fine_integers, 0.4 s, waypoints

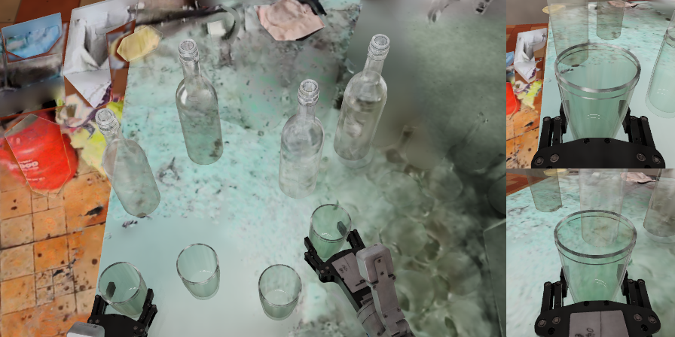R 484 -110 45, 88 44 -17, 44 -90 0, 57. L 383 212 44, 97 -15 -17, -15 -99 0, 57. Camera 145 0 862, 50 2 -86, 2 -100 -1
48437,-10957,4532,-21414,-5010,-18081,5675,38294,21205,4447,23255,-1759,19501,5687

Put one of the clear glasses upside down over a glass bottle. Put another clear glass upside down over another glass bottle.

49448,-11484,11951,-21465,-7387,-19331,1646,39415,21287,11405,23712,-4293,20565,1531
